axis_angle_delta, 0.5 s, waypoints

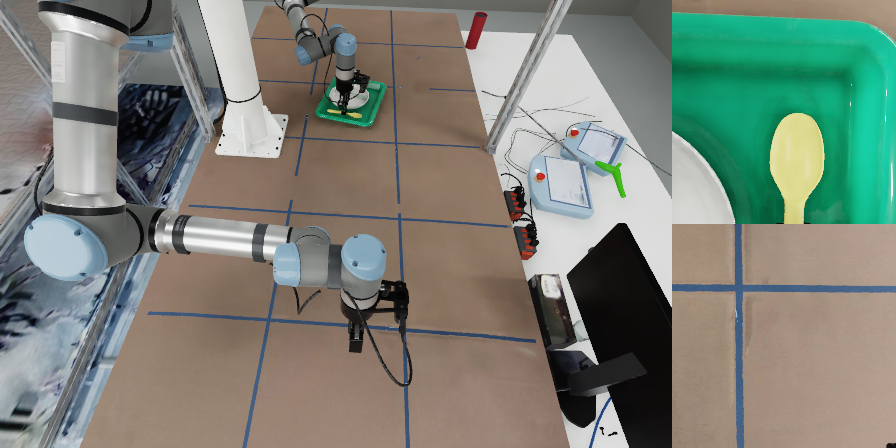R 459 -860 189, 0 -8 -100, 1 -100 8, 87. L 373 156 30, 0 0 -100, -22 -98 0, 14. Camera 432 -1125 1001, -4 57 -82, 100 8 0

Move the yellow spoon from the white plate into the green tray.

left position: -0.2 0.0 -0.8; rotation: 0.77 0.61 0.20 0.1; gripper: 0.0
